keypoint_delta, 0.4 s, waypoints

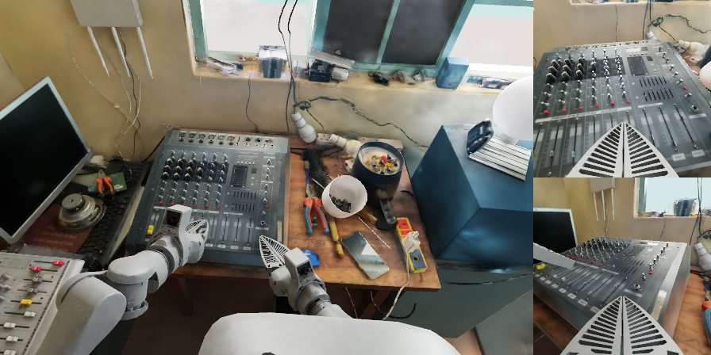R 17 771 457, -47 30 83, 87 0 49, 0. L -143 742 487, 21 61 76, 97 0 -26, 0. Camera 888, 2 75 66, 100 -3 0

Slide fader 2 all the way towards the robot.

R501502499499503498499503498 L435498516497502500497502500
